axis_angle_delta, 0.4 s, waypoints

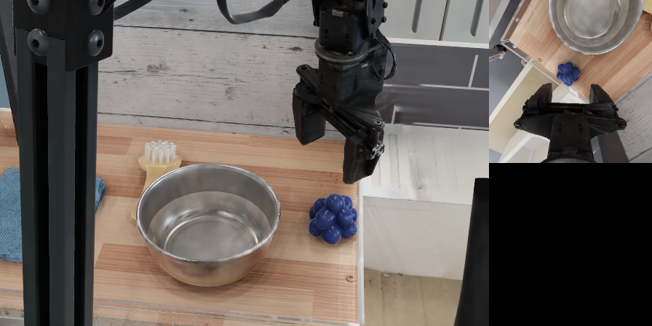R 324 -112 90, 1 -1 -100, 75 66 0, 56. Camera -155 -107 471, 76 11 -64, 14 -99 0

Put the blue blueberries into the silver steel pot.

position: 0.1 -0.8 -1.4; rotation: 0.33 0.19 -0.92 1.2
